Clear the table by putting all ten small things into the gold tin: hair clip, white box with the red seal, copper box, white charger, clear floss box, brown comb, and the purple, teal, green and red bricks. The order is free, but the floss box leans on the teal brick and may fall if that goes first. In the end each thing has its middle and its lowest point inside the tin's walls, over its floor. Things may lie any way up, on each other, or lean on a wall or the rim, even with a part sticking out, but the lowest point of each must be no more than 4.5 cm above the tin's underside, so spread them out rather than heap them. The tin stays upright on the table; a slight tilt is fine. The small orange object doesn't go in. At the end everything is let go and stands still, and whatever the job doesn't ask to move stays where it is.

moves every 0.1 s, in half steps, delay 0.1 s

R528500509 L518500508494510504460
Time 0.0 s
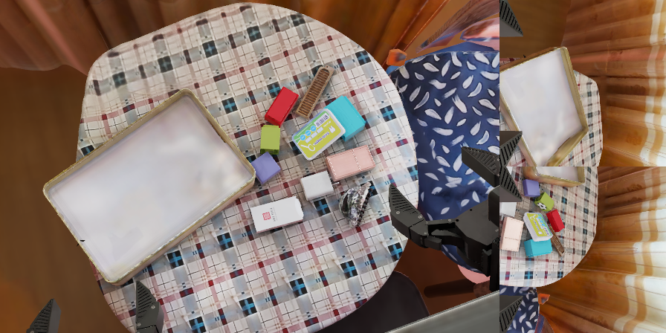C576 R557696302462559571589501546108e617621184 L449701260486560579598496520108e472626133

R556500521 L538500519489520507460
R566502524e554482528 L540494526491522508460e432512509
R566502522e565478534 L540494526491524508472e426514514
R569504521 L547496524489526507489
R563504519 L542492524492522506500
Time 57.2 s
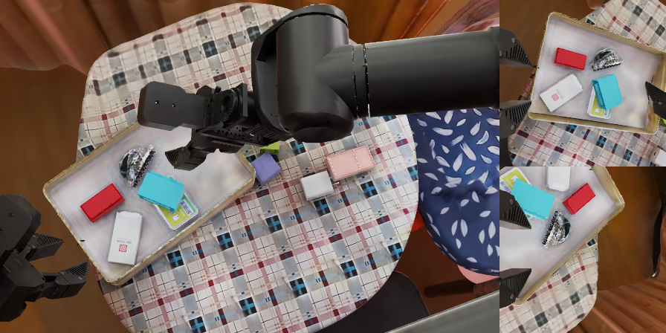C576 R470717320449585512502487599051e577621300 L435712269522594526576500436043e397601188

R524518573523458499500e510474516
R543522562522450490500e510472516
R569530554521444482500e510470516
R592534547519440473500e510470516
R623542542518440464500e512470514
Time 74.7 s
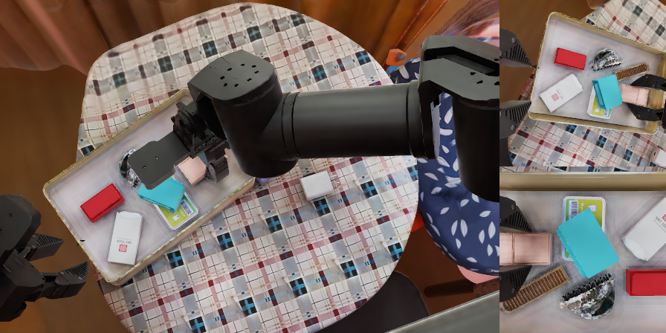C576 R480739312491599497438497579041e558630289 L435712269522594526576500436044e397601188

hold
R500498500500500500518
R500496500500500500518
R513460498500502500516
R528426497497506501508
R557414493496512505500
R580418488495520509500
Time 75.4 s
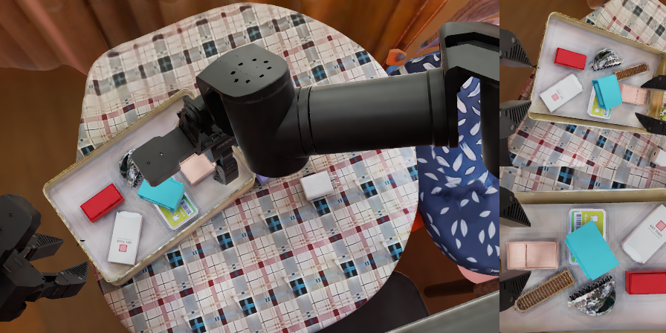C576 R485727311489599496442497581058e566629293 L435712269522594526576500436044e397601188

R556454491496514505500
R516486495
R500498494
hold
hold
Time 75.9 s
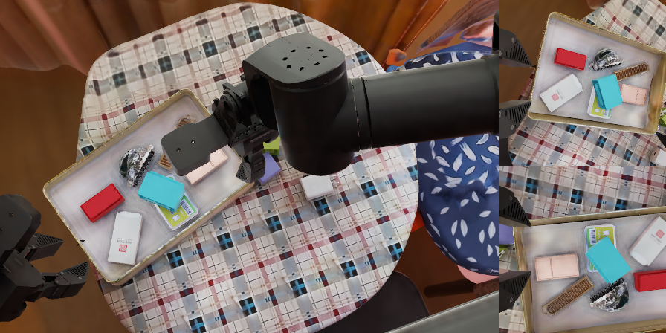C576 R492722310487599495447497585058e579627296 L435712269522594526576500436044e397601188

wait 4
R515508499497502501500e518502497
R554526490494510506500e560508490
R603542481491522510500e610510479
R642546473489528507500e639504468
R651536470492528506500e642492460
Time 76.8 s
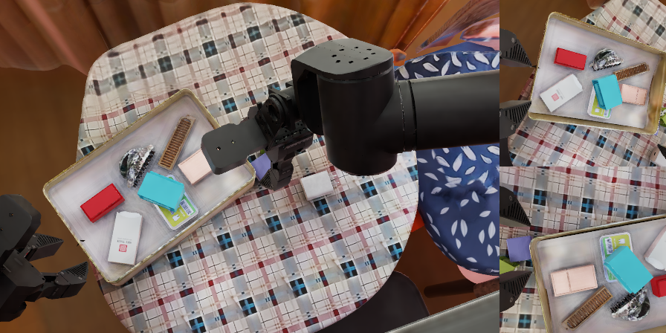C576 R506727308481598493456498590058e592628294 L435712269522594526576500436044e397601188

R631522472494524504500e623482460
R587510480497516503500e579482471
R535502490499506502500e533490488
R508500496
hold
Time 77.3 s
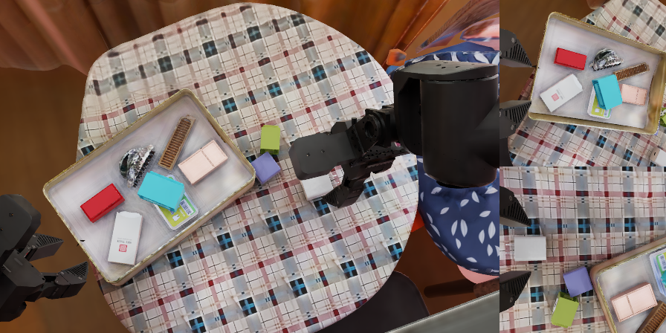C576 R528731303477597493470500595058e614626287 L435712269522594526576500436044e397601188

hold
hold
R496510499
R492522498
R493530496
R493530496
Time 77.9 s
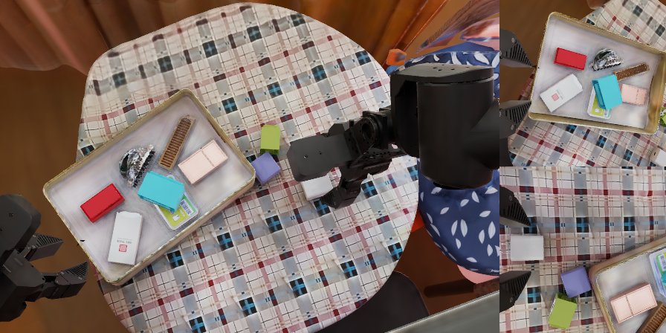C576 R527734303477597493470500595058e612627287 L435712269522594526576500436044e397601188

R495524496
R495520496
R496516499
R496516499
R496516499
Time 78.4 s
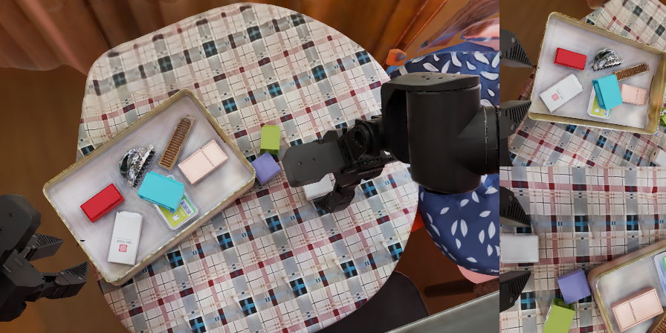C576 R526739303477597493470500595058e610629286 L435712269522594526576500436044e397601188

R497516497
R499510497
R498506499
hold
hold
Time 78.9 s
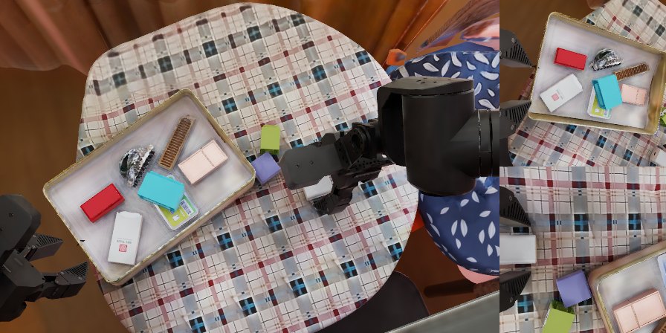C576 R526741303477597493470500595058e609630286 L435712269522594526576500436044e397601188

hold
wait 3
R500500500500498500460
R500500500500498500460
R500500500500500500460
R500498500500500500464
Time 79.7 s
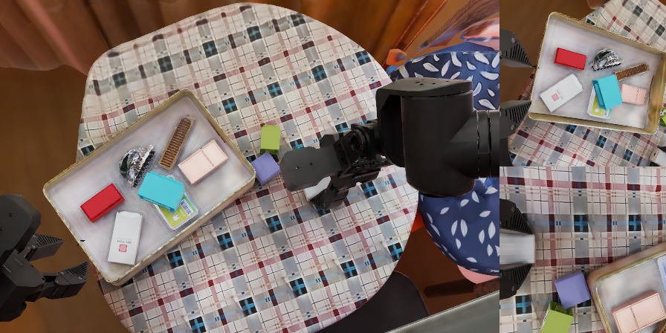C576 R526741302477597493469500595037e609630286 L435712269522594526576500436044e397601188

R500498500500500500464
R499498502500500500464
R484460505
R466420508
R427406516501494503490
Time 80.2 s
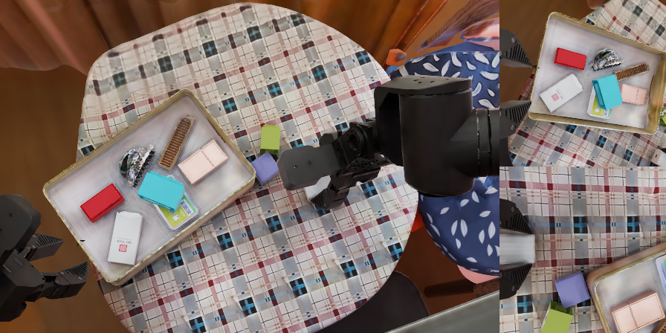C576 R525737302478597492469501595037e608630287 L435712269522594526576500436044e397601188

R407416520501490503490
R432450514501492504490
R475480506
R503500503
hold
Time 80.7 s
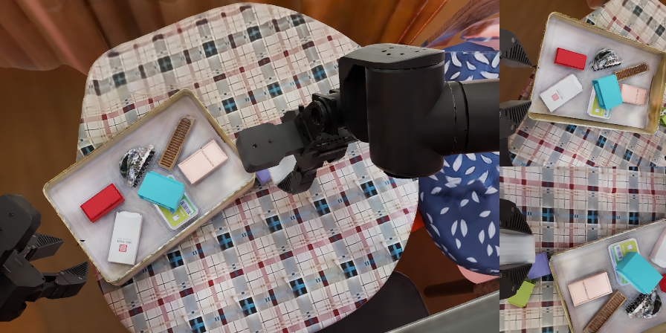C576 R511724305476597491465500594037e600627293 L435712269522594526576500436044e397601188

hold
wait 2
R480484504500494500490
R458468507500488500490
R432468514501486503490
R427480516501484503490
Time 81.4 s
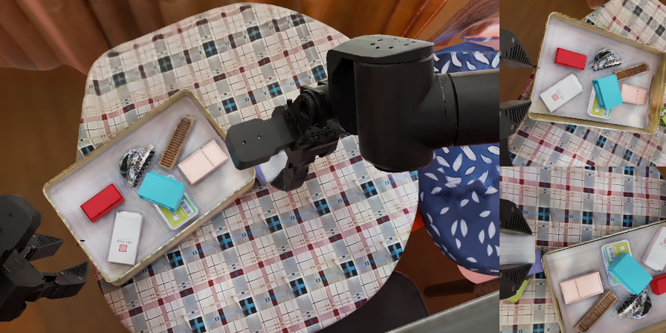C576 R505720306477597489459500591037e595626295 L435712269522594526576500436044e397601188

R428494514501484503490
R425498515501484503490
R428500514501484503490
R430510513501484503490
R435522512499484502490
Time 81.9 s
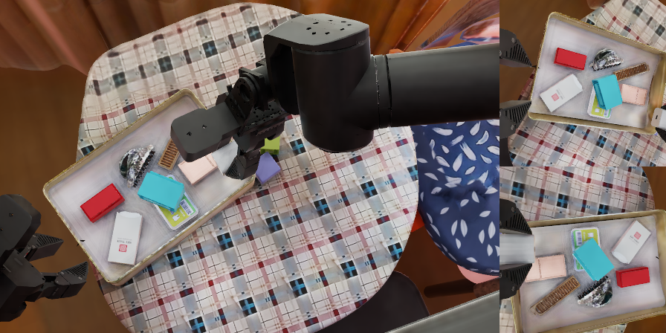C576 R486720309476596486446499584037e580625298 L435712269522594526576500436044e397601188

R462518506500492500490
R477526507502494501490
R477534505500490500490
R480538502500490500490
R487524500
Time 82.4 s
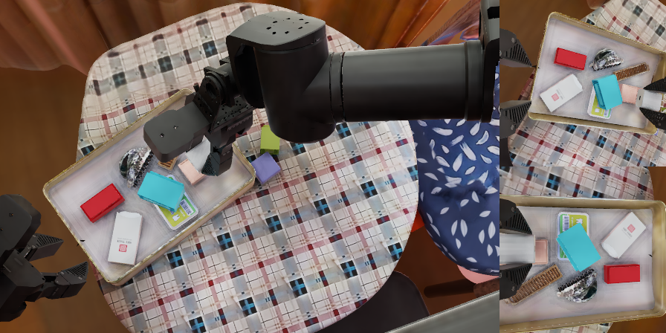C576 R479726310477596484439498579037e570626296 L435712269522594526576500436044e397601188

R496522499
R496522499
R497522497
R497518497
R496516499
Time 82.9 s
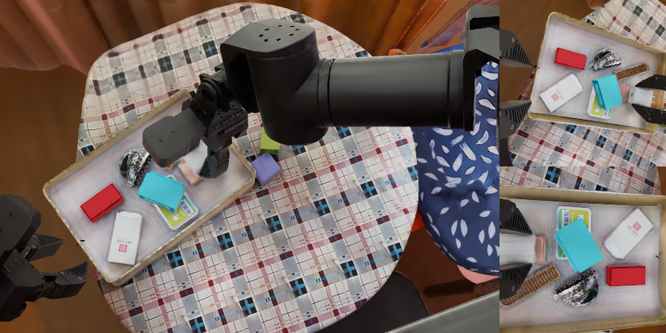C576 R478732311477596484438498578037e566628294 L435712269522594526576500436044e397601188

R496516499
R497516497
R497514497
R499508497
hold
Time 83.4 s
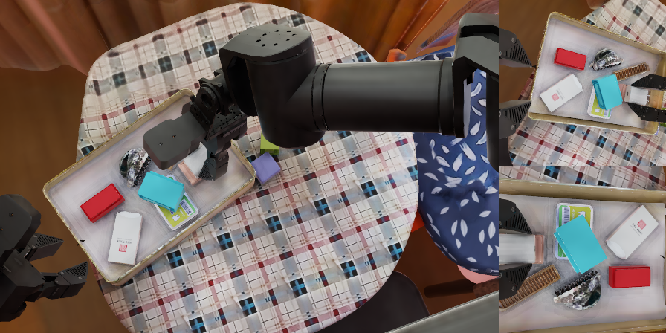C576 R478735311477596484438498578037e564629293 L435712269522594526576500436044e397601188

hold
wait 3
R499498497500500500516
R499496497500500500516
R503472499500498500514
R509448505500498500507
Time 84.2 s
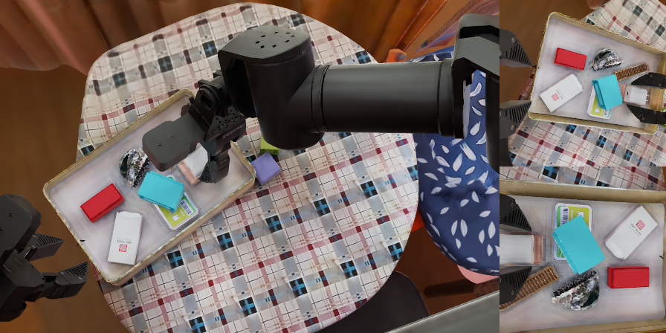C576 R477734310477596484438498578047e565628293 L435712269522594526576500436044e397601188

R521444513506482500500
R530450518511468499500
R540460519514464496500
R543464523514464496500
R565454528514462496500
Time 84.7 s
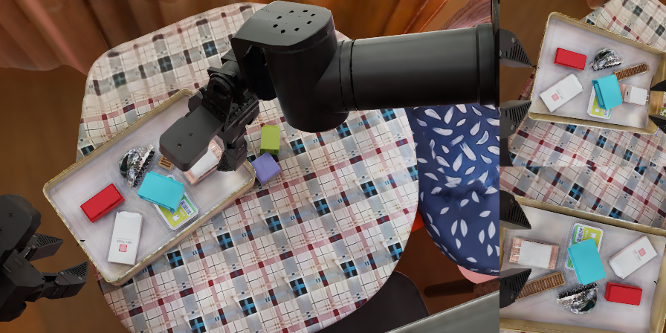C576 R484723312482597487422494562052e573621300 L435712269522594526576500436044e397601188

R587444537514464496500
R560462530509480497500
R518484514
R501496498
hold
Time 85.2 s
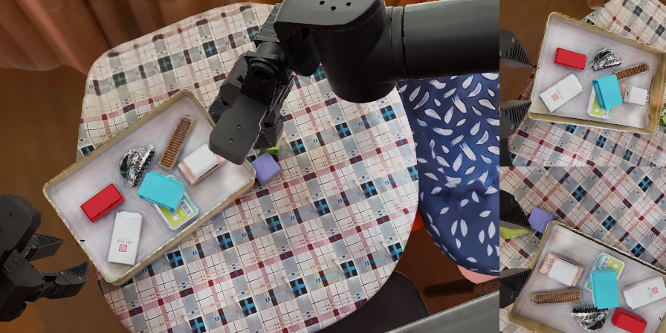C576 R496715317486599491411492546052e583614304 L435712269522594526576500436044e397601188

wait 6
R503508505502496501500e500498500
R511528512508482501500e495496503
R527550521517468499500e490490505
R543562523518458495500e485486506
R556562521515456492500e485486508
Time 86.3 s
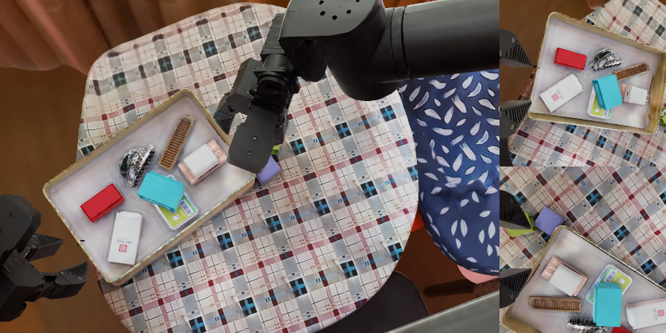C576 R499722319487599496405489529052e582612305 L435712269522594526576500436044e397601188

R559552519513460494500e487486506
R546534513508474494500e492490504
R523514507503490497500e496496501
hold
R497500501
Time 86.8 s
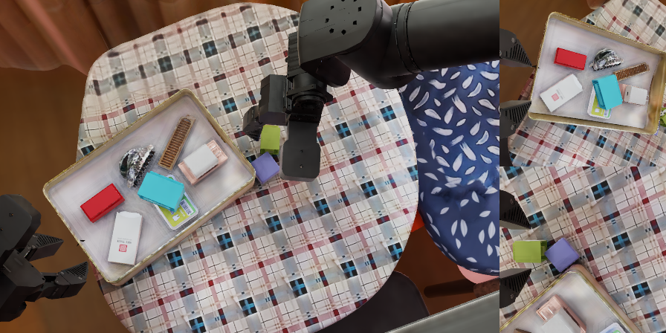C576 R509731322491600501401491505052e580610306 L435712269522594526576500436044e397601188

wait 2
R497510501
R496520501
R498528499
R499528497
R501524498
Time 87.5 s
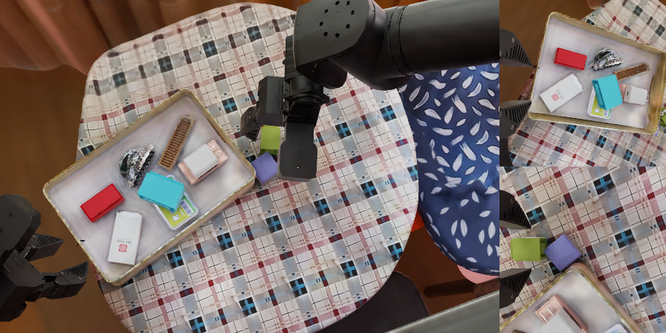C576 R508734323491600501401491505052e578612305 L435712269522594526576500436044e397601188

R501520498
R501518498
R499516497
R499516497
R499516497
